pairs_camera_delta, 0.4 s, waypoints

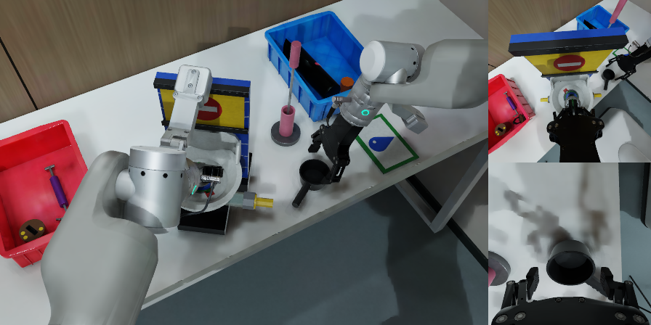R 147 -1 940, -30 60 74, 24 80 -55, 68. L -73 9 784, 8 -7 99, 99 11 -7, 4. Camera 830, 0 -56 -83

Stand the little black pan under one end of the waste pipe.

R: position x=+0 y=+0 z=+0 rotation rx=+0.0 ry=+0.2 rz=-0.1 grip=+1 | L: position x=-1 y=+3 z=+2 rotation rx=-0.2 ry=+0.0 rz=-0.2 grip=-4
